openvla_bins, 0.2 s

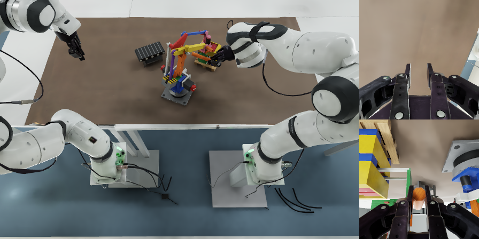R 162 -307 1067, -61 6 79, -43 81 -39, 19. L -445 -291 929, 4 44 90, 21 87 -44, 28. Camera 982, -2 -42 -91

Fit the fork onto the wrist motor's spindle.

128 129 128 128 128 128 0 128 128 128 128 128 128 80
